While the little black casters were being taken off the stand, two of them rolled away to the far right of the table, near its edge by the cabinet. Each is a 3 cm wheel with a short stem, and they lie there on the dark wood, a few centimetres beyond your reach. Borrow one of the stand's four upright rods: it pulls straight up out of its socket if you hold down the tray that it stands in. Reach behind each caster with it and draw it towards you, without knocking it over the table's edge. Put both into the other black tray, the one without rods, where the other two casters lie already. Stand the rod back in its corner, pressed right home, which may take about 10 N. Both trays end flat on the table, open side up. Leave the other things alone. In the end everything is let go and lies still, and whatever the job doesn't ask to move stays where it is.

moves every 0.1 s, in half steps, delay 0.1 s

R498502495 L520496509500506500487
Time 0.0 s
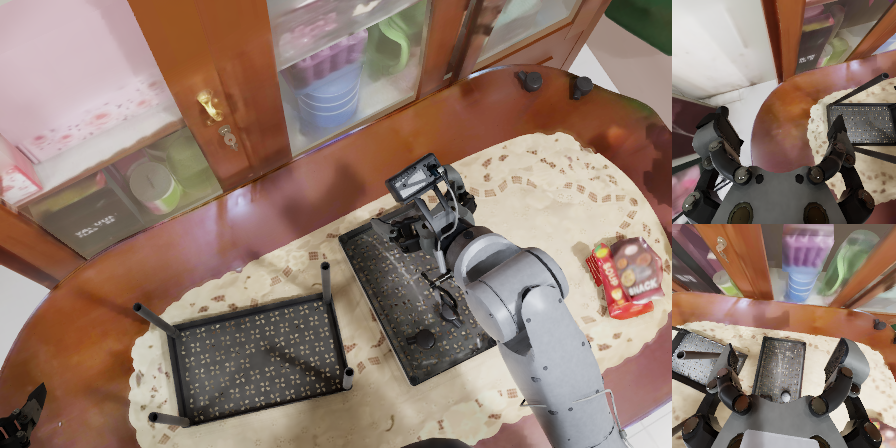C573 R525740337454556569582496557121e589736231 L390735266479558579597501525121e458732171

R496504488500496500500 L541492517500512500487
R494506483500494500495 L574486531502522501466
R494506481500496500495 L596484539502528501472e495498483
R494506476497494501492 L615486546502532501460e489498483
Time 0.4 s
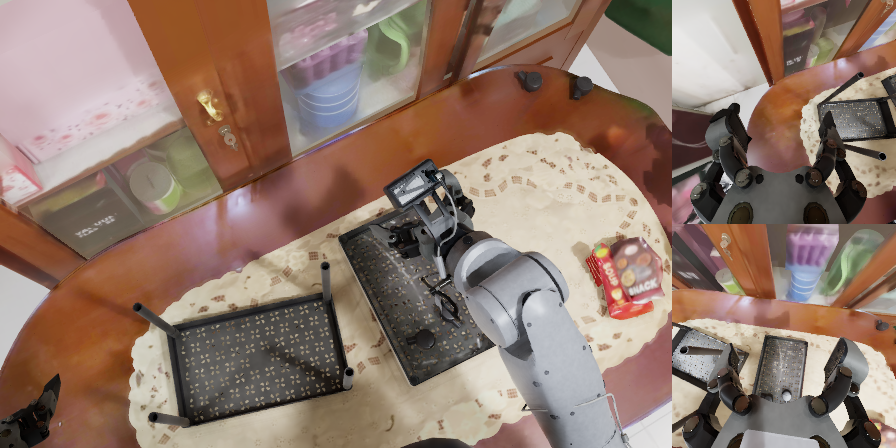C573 R524741335453556568581496559118e590736229 L401733271488557581599501514091e459732171

R491508473497492501495 L621490548499534502471
R491510471500492500491 L626496550496532501461
R489512466500492500494 L626498550496532501474
R486514461498490499489 L626500550496530501467e480498514
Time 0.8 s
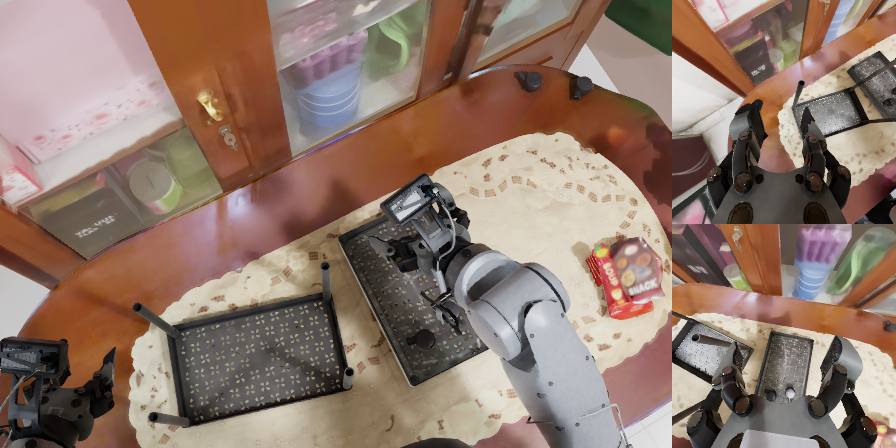C573 R522742330450556566578497562110e592736227 L422732279504558581600502494048e458732171

R485514458497488501492 L625504550495528502478e473496516
R482514457497488501487 L617524540492526504479
R480516456498488499491 L613538535490524503489
R477514458500488500487 L606562526486516503489
